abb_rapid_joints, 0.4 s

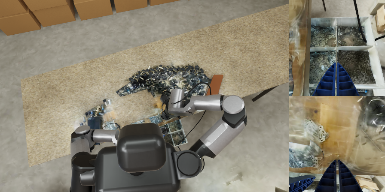R joints 79 -142 -77 -130 93 -60 141, 289 -205 13, 7 2 -100, 37 -93 1, 4. L joints -46 26 -72 -126 -151 -65 -108, 191 -156 -31, 11 -67 -73, -99 -16 0, 2. Camera -19 -43 1171, 37 -2 -93, -9 -100 -2
T_ROB_R: MoveAbsJ [78.9,-142.2,-76.9,-129.7,92.9,-60.1,141.5], vmax, fine, tool0;
T_ROB_R: g_MoveTo 3.8;
T_ROB_L: MoveAbsJ [-45.6,26.3,-72.1,-125.7,-151.0,-64.7,-108.2], vmax, fine, tool0;
T_ROB_L: g_MoveTo 2.4;

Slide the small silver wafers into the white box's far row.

T_ROB_R: MoveAbsJ [79.1,-139.1,-76.0,-134.2,94.8,-60.1,143.3], vmax, fine, tool0;
T_ROB_R: g_MoveTo 2.7;
T_ROB_L: g_MoveTo 0.0;
